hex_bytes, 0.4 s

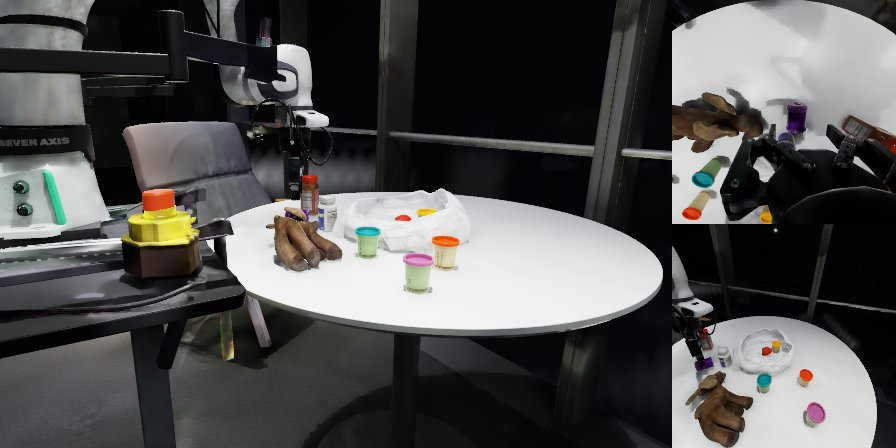R -97 217 1074, 0 100 0, -2 0 100, 84. Camera 296, 0 26 97, 100 0 0

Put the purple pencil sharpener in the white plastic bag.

7D380BA018017FA83A000
